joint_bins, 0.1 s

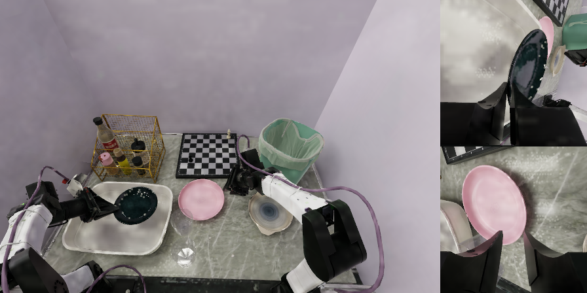R joints 22 92 62 -24 -11 38, 339 -105 109, 47 40 -79, -7 -87 -48, 30. L joints 38 65 42 -49 52 -1, 227 313 139, 64 -50 -58, 20 -63 75, 5. Camera -99 -64 803, 70 0 -71, 3 -100 2

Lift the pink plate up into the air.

129 129 127 130 128 129 91 129 129 127 127 128 131 0
